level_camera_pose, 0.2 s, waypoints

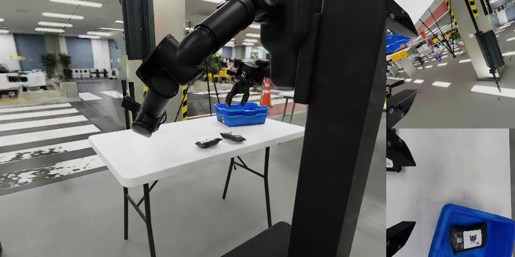R 237 259 1338, -20 94 28, 83 1 56, 103. L -135 146 1098, 16 -30 94, 37 -86 -34, 98. Camera 403, 0 27 96, 100 0 0
R559565584480594528583501556103 L466537524516470594537414466098

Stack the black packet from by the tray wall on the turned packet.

R558571566481594527581500558103 L466537524516470594538414466098
